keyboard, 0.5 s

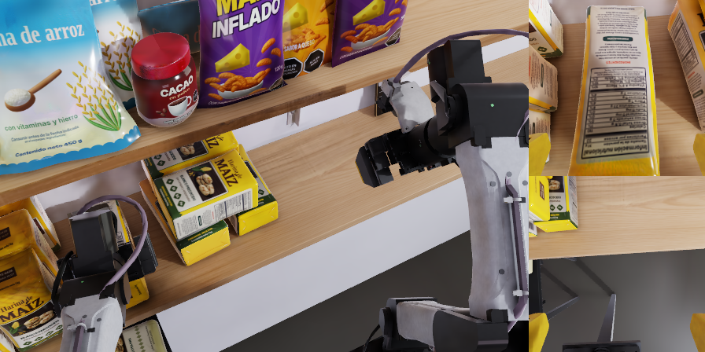R 205 581 498, -19 87 46, 92 -1 40, 94. L -270 769 431, -25 72 64, 93 0 37, 94. Camera 915, 0 78 62, 100 0 0

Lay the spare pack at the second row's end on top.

R> a1 f2 w3 k1 L> x1
